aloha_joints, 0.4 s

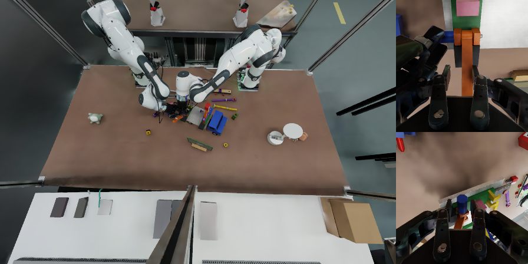R joints 25 16 11 -134 68 146 97, 387 -132 94, -15 60 -78, -81 38 44, 33. L joints -32 43 -33 -88 45 135 120, 430 -111 135, 28 -12 -95, 43 90 2, 32. Camera 877 25 1053, -31 0 -95, -2 100 0
[-0.552, 0.750, -0.573, -1.531, 0.784, 2.360, 2.097, 0.38, 0.430, 0.281, 0.193, -2.333, 1.192, 2.544, 1.696, 0.39]

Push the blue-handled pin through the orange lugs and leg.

[-0.545, 0.727, -0.583, -1.542, 0.772, 2.348, 2.103, 0.38, 0.423, 0.249, 0.184, -2.349, 1.172, 2.523, 1.713, 0.39]
